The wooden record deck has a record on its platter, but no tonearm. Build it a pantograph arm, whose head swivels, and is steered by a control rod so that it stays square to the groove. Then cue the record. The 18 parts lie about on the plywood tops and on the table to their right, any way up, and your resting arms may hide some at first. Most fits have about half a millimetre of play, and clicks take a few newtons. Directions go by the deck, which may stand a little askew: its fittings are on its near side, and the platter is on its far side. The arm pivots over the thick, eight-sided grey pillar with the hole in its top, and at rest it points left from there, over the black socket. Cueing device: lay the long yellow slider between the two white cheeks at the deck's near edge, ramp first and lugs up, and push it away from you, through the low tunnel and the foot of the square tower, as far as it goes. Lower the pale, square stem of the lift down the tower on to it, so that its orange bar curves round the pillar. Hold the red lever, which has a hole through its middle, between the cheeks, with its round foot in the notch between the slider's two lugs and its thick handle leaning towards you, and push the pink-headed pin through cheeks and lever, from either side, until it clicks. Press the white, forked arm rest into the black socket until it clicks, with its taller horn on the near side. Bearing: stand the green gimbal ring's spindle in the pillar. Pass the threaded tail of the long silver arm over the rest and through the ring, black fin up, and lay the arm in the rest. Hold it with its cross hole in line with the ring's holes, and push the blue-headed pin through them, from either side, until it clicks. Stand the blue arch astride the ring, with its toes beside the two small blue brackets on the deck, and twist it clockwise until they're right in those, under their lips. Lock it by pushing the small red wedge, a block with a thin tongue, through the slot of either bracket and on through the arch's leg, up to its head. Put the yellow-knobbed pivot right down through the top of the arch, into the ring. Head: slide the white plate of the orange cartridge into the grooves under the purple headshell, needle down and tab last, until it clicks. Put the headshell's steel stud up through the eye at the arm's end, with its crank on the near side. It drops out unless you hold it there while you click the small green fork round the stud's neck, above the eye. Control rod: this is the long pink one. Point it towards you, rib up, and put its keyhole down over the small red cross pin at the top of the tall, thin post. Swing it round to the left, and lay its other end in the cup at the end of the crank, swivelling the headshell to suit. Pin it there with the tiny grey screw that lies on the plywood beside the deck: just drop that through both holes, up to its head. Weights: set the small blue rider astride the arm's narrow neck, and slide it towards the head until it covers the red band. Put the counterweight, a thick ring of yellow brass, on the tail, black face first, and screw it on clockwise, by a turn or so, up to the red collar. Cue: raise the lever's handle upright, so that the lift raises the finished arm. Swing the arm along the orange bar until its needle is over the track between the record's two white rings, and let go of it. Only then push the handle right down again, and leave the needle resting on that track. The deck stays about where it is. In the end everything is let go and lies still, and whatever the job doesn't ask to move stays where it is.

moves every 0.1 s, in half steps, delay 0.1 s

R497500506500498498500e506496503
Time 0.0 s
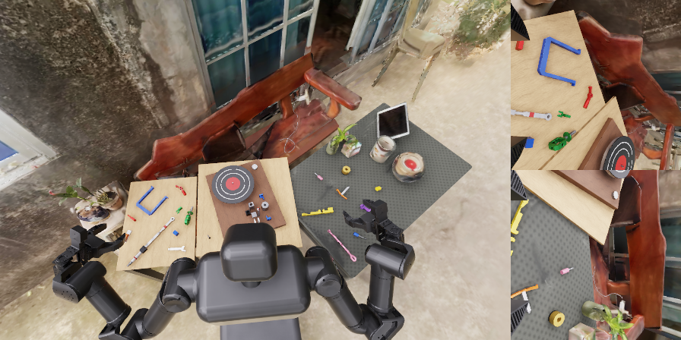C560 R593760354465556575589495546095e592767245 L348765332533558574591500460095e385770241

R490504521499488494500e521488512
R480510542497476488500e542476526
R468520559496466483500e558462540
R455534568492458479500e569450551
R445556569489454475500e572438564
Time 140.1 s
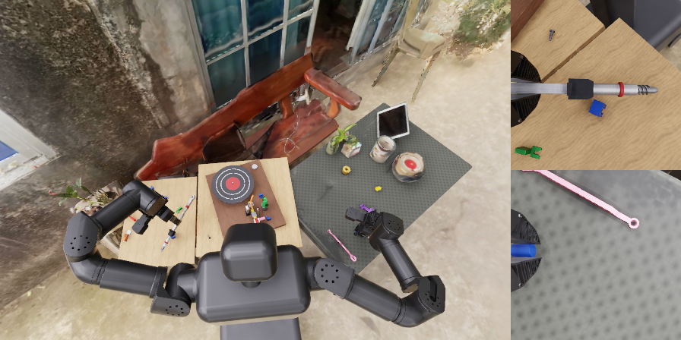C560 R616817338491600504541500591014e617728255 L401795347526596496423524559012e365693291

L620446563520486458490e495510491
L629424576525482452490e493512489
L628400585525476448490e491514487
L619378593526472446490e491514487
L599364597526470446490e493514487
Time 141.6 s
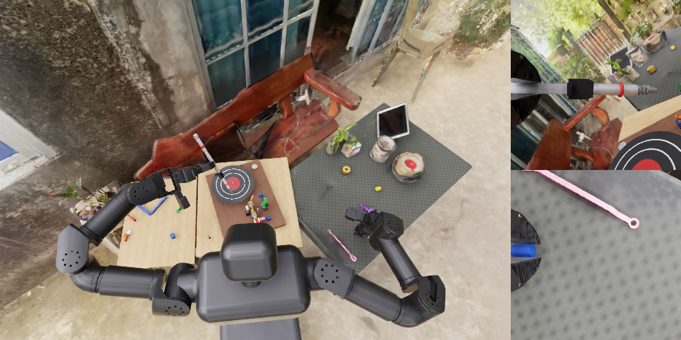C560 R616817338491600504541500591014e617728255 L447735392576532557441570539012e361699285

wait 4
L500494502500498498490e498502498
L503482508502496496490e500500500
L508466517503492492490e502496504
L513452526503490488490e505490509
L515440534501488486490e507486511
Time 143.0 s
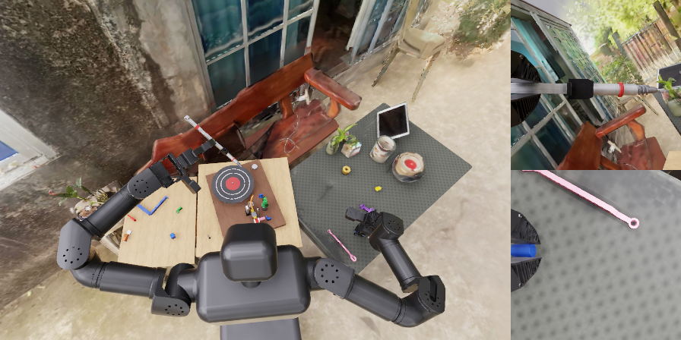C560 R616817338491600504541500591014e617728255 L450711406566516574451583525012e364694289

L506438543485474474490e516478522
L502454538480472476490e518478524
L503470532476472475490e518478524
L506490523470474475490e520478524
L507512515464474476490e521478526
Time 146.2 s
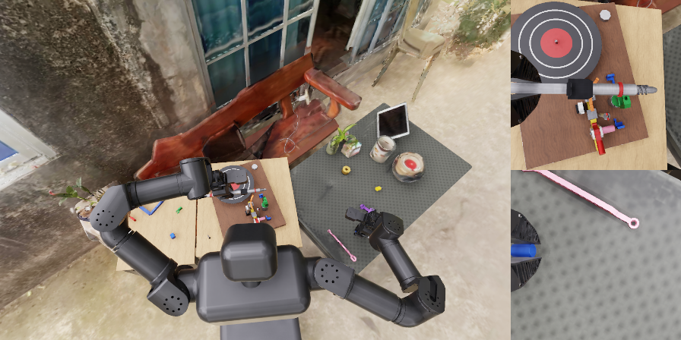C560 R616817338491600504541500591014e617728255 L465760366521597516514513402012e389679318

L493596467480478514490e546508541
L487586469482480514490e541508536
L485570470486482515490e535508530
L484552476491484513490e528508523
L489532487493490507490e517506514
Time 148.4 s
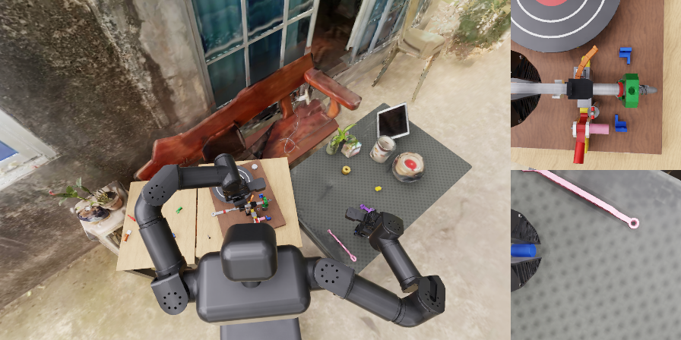C560 R616817338491600504541500591014e617728255 L475787361505600502533500406012e414683334

L525506507
L523506508
L523504506500502498490
L521504506e505518511
L519504506e503520510
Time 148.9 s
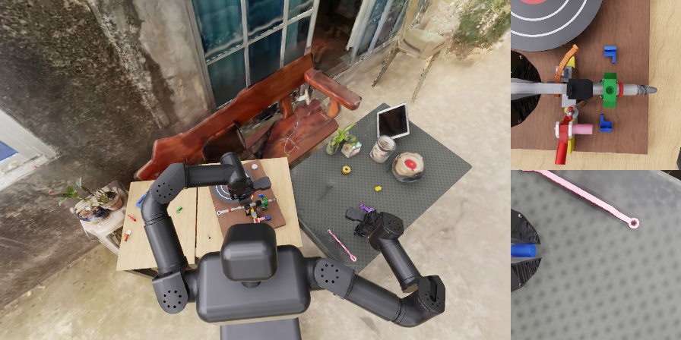C560 R616817338491600504541500591014e617728255 L481788363506600502533500406012e418686337

L518504504
L512502503500500498490
L510502505500500496490
L510504505503500494490
L512504503
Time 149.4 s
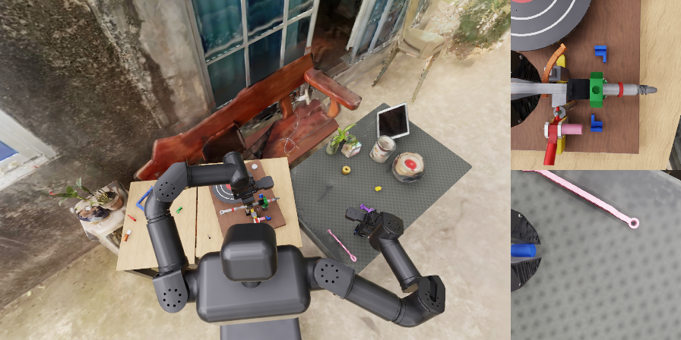C560 R616817338491600504541500591014e617728255 L484789365508600502533500405012e419689339

L510504501500500496490e489522507
L510504501500500496490e487526507
L508504503501498494490
L508502503
L508502503
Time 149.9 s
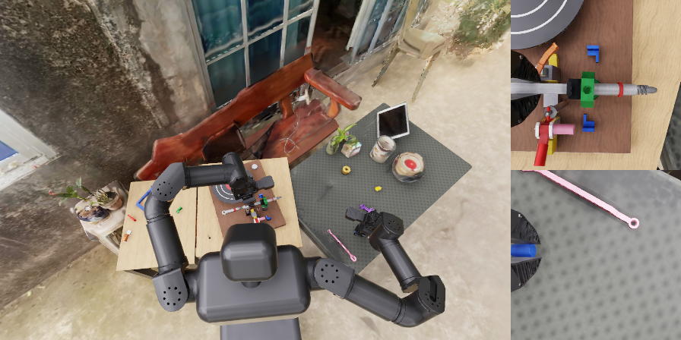C560 R616817338491600504541500591014e617728255 L486790365511599503533499406012e417693340

L508504503502502496490
L508502503e492516503
L504504500503500494490
L504506500503500490490
L502506500503500488490
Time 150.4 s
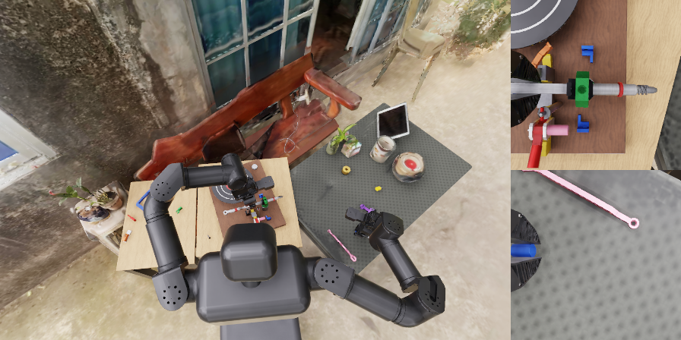C560 R616817338491600504541500591014e617728255 L488791366515599505533500406012e415696340

L502506498503500488490
L504506498503500488490
L504506500503500488490
L502504500503500492490
hold
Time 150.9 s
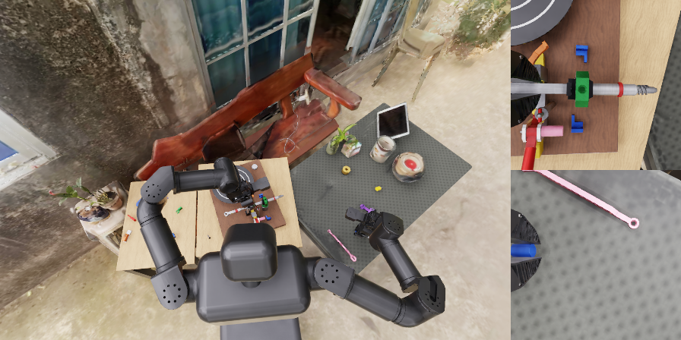C560 R616817338491600504541500591014e617727255 L488793366525596508533499406012e407699339

hold
hold
hold
R498498504500498500490e501498506
R496490518502490498490e507492515
R490480537505478494490e511486527
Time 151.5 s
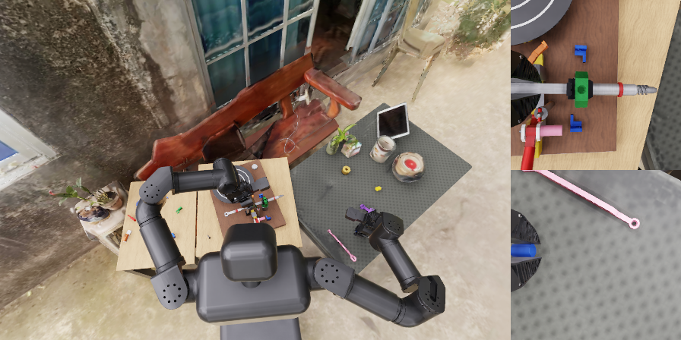C560 R615816339491600504539500592014e618726257 L488793366525596508533500406012e406700339

R484472555507466493490e514480540
R473466568509456493490e517474550
R458462576509448491490e516472562
R439462582509440491490e515474572
R415464584509432495490e512476582
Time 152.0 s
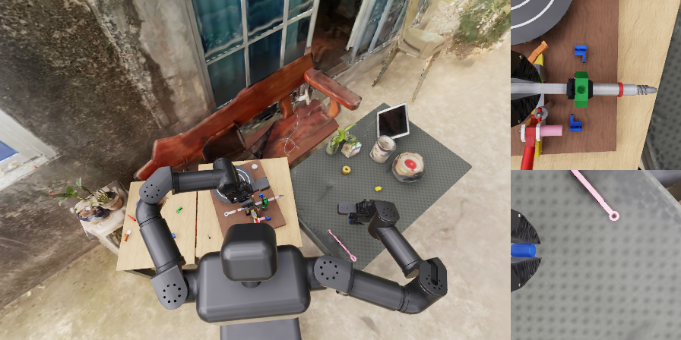C560 R608809354495600508504492600014e620722268 L488793366525596508533500406012e406700339

R394468578508428497490e507482589
R373472565510424501490e501490593
R352478551508420505490e494498596
R342484532507418507490e488508599
R334486513507416511490e482518597
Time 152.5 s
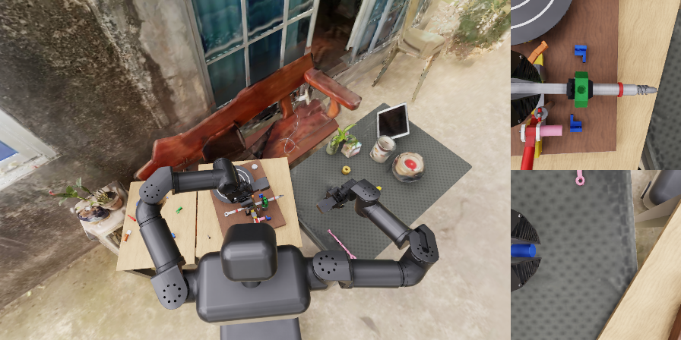C560 R571801371487599510434484574014e620720292 L488793366525596508533500406012e406700339

R338488493505418515490e475528592
R341488480504422517490e469538587
R351490467504428519490e466546577
R364488456504432521490e463548569
R380484452506438521490e462548556
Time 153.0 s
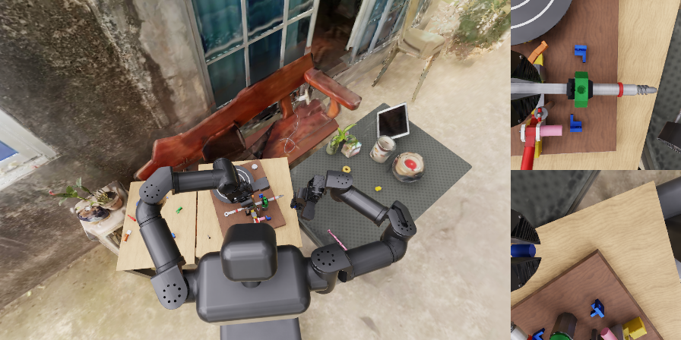C560 R536799365470596500406471520014e614727312 L488793366525596508533500406012e406700339

R398484451506446521490e463548546
R414484453504452521490e464548539
R432486459502462518490e467542531
R447488466503470514490e474536521
R462490476503478510490e478526516
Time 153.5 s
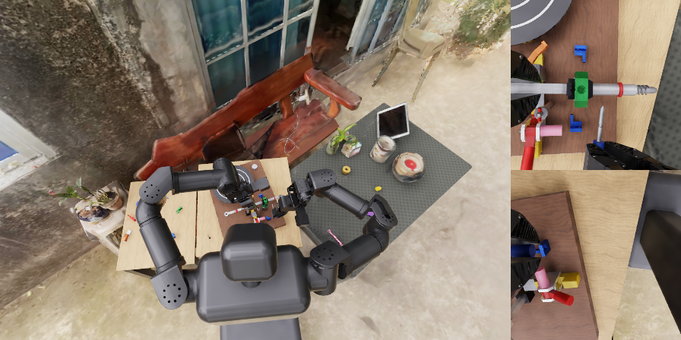C560 R513795353458590487413456479014e606738322 L488793366525596508533500406012e406700339

R479494488501488506490e487516509
R492498497e496506504
hold
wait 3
R495500510500498500504
R492500519
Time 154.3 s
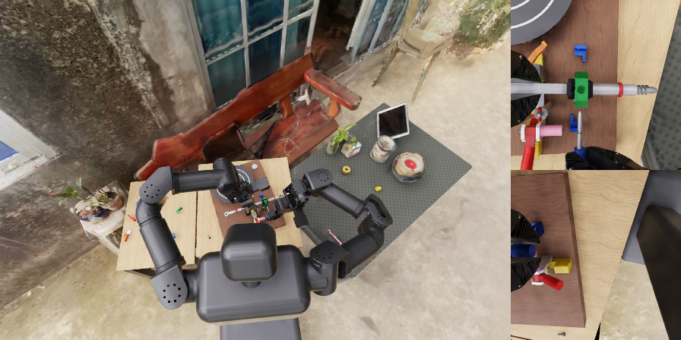C560 R509794351455588485417453471014e603741325 L488793366525596508533500406012e406700339

R492500523
R494498519
R496500518
R494500516
R494500516
